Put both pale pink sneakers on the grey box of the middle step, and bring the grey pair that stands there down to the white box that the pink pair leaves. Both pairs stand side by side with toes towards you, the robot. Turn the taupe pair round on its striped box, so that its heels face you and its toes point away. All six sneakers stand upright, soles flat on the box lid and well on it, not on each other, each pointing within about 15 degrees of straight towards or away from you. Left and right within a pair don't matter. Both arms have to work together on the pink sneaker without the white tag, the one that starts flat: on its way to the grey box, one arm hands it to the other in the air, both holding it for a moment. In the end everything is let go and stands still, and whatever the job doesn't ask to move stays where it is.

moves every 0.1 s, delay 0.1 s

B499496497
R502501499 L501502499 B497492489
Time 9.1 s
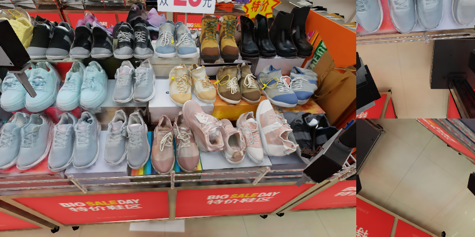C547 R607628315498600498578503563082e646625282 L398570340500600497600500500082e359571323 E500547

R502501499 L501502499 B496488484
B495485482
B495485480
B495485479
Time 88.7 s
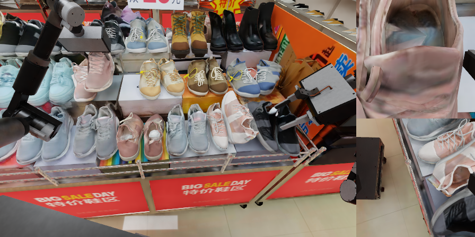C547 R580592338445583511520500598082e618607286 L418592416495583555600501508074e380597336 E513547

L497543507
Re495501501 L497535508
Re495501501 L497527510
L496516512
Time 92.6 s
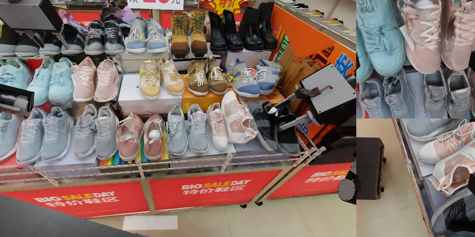C547 R580592338444582511520500598082e617607286 L388572401500594535600501498083e366578338 E513547

hold
hold
hold
hold
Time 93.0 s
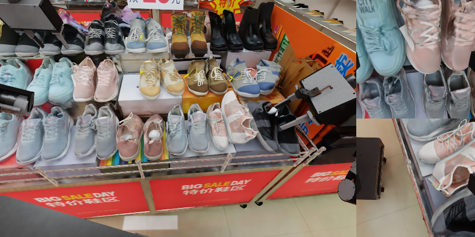C547 R580592338444582511520500598082e617607286 L388572401500594535600501498083e366578338 E513547

hold
hold
hold
hold
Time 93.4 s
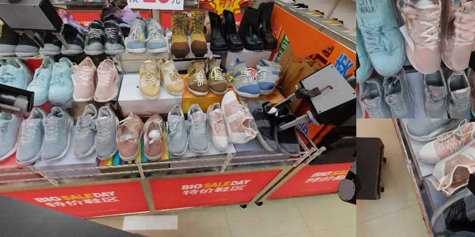C547 R580592338444582511520500598082e617607286 L388572401500594535600501498083e366578338 E513547

hold
hold
hold
hold
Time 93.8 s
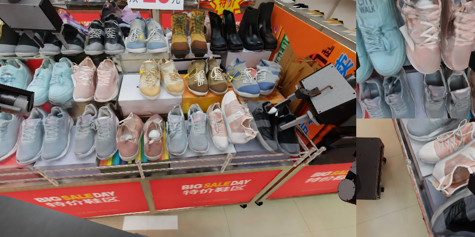C547 R580592338444582511520500598082e617607286 L388572401500594535600501498083e366578338 E513547

done
